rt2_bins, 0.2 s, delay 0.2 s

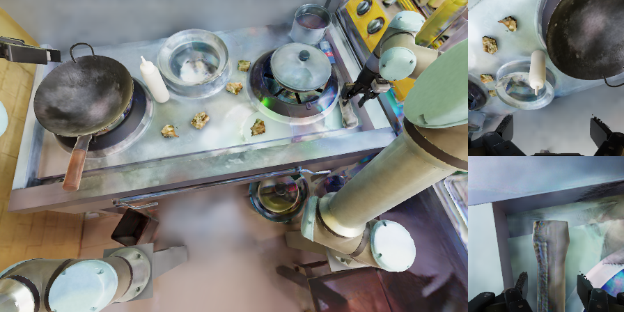R 499 -520 67, -17 2 -99, 13 99 0, 60. L 498 380 427, 60 -30 -74, 45 89 0, 88. Camera 74 12 774, 35 -5 -94, -13 -99 0

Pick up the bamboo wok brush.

0 127 128 122 128 128 128 84 128 128 128 128 128 128 0
